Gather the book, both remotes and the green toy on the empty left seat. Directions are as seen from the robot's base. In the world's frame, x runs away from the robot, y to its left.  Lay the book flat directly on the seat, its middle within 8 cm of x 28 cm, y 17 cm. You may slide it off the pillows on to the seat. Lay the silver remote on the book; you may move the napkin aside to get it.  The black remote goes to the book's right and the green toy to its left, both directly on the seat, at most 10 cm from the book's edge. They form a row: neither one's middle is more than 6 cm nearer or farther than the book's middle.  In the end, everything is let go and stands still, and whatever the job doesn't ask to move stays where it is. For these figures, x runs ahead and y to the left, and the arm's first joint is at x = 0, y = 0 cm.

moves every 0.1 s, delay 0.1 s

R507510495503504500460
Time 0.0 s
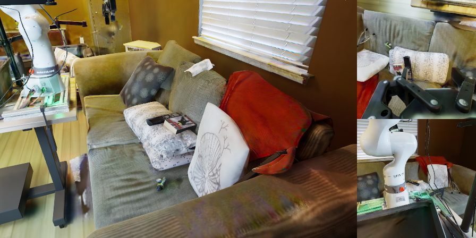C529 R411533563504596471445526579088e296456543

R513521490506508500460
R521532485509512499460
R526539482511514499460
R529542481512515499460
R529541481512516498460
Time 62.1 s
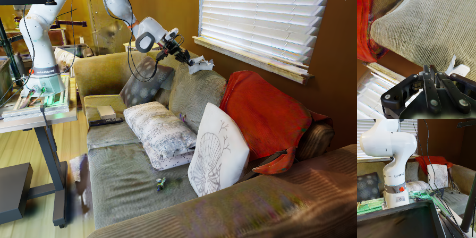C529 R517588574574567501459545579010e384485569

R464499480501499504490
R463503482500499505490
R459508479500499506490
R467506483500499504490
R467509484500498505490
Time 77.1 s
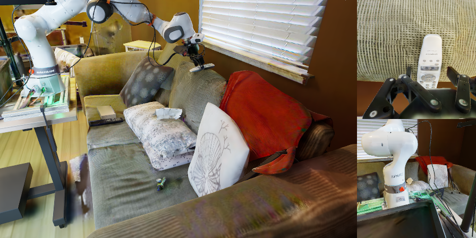C529 R533603607537591518458499591075e399514564

R510504505
R508502505
R507501505500498499460
R506501505500498499460
R506501504500498499460
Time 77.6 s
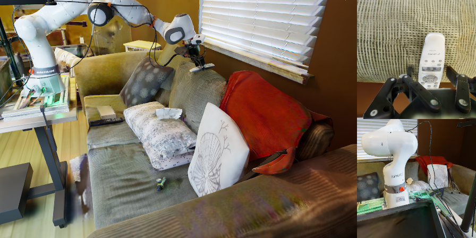C529 R534604607537591518458499591067e399517565

R505501504500499499460
R503502503500499499460
R502503502500500500460
R501502501500500500460
R500502500500500500460
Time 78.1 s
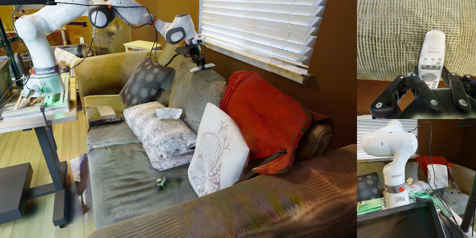C529 R536603608538591519457500590048e400519565

R499502500
R499502500
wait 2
R495495498
R491490497
R485480494
R479471491
R474462488
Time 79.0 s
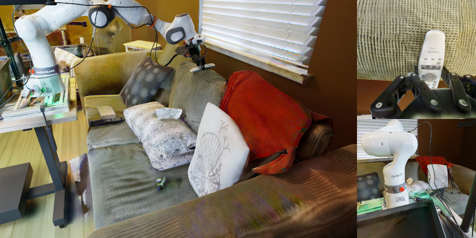C529 R535603608538591519456500590048e399516565

R471455486
R475461487
R479470490
R484479493
R489486496
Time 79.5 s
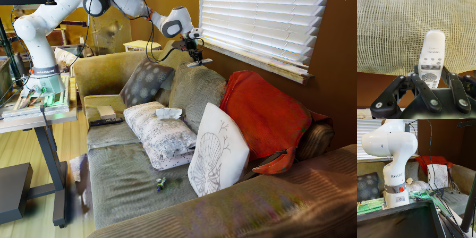C529 R530594605537591518456501590048e396505563

R490491497
R489497499
R490503501
R492506502
R496506502
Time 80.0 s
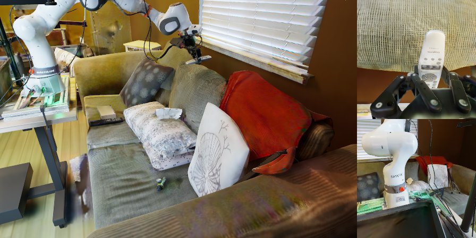C529 R528590604538591519456500590048e394500561

R500504501
R502502500
R504500500
R504500500
R504499500
R504500500
R504500500
R503500500
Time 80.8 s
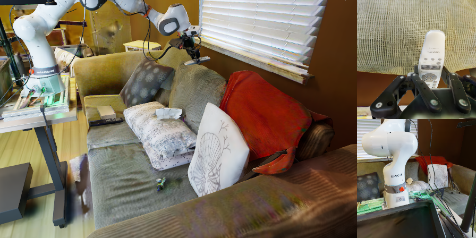C529 R527591604538591519457499590048e394499561

R503501500
R502501500
R502502500
R501503500
R501503500
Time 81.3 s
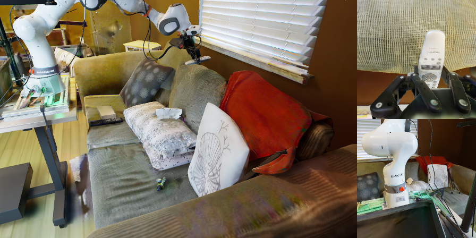C529 R528591604538591519457499590048e394499561

hold
hold
hold
hold
hold
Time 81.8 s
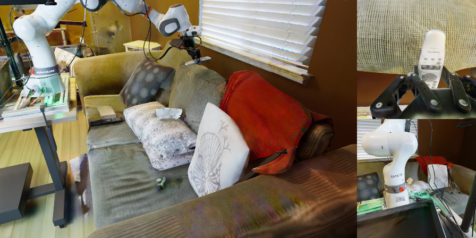C529 R528592604538591519457499590048e394499560

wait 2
R485501498499496500490
R471503496499493501490
R457505493499489501490
R447503490500487500490
R440501487500486500490
R448497488500489500490
R445497489499488500490
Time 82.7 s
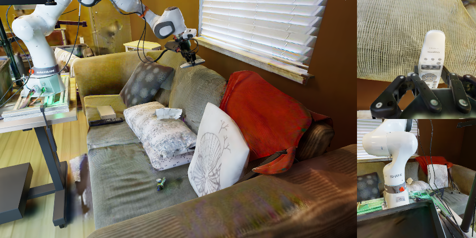C529 R516596602534591523446499584048e391493556

R443497491499487500490
R438499491500486500490
R449498491500489500490
R448498490500489499490
R446498490499488499490
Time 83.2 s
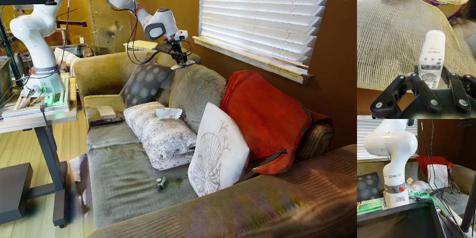C529 R503597600530592526437498577048e386484551

R440500491499486499490
R450498492499489499490
R449499492499489498490
R447500493499488498490
R442503494499486498490
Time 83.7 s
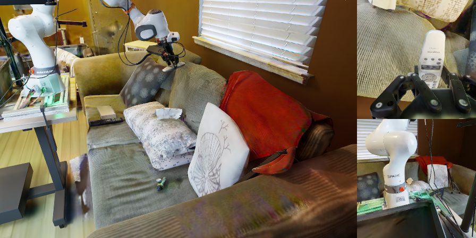C529 R487599598525592530426498567048e380478545

R452501494499489498490
R451502495499489498490
R449503496499488498490
R444505498499486498490
R454503497499489498490
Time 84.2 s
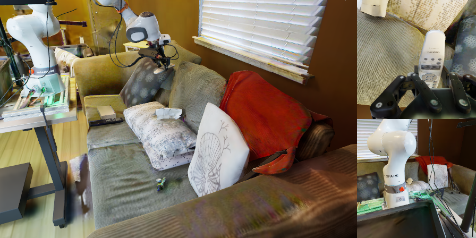C529 R472603598519592534417496556048e376474540

R453505497498489498490
R452506499498488498490
R447509502498486497490
R457506500498489497490
R456507501498489497490
